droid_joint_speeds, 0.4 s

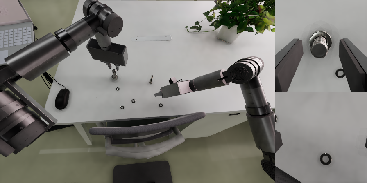R joints 127 -91 -107 -86 27 93 10, 492 -78 67, 33 42 -85, 31 -90 -32, 80. L joints -141 -96 144 -60 -31 87 -29, 648 151 85, 19 -8 -98, -35 -94 0, 32. Camera 207 97 560, 52 -9 -85, -10 -99 5

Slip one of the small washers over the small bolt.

[0.67, -0.21, -0.71, 0.83, 0.04, 0.49, 0.12, 0.00, 0.00, 0.00, 0.00, 0.00, 0.00, 0.00, 0.00, 0.60]
